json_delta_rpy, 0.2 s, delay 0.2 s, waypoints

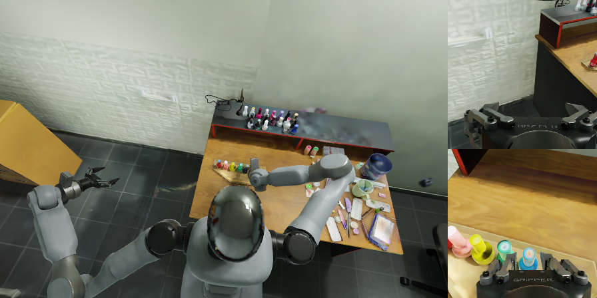R 511 -87 64, 62 13 -77, 20 -98 0, 36. L 302 586 280, 70 -40 -59, -49 -87 1, 102. Camera -145 31 1321, 52 2 -85, 8 -100 2

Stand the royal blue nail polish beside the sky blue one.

{"right": {"position": {"x": -3.7, "y": 0.0, "z": 6.4}, "rotation": {"roll": 0.0, "pitch": 0.5, "yaw": -0.2}}}
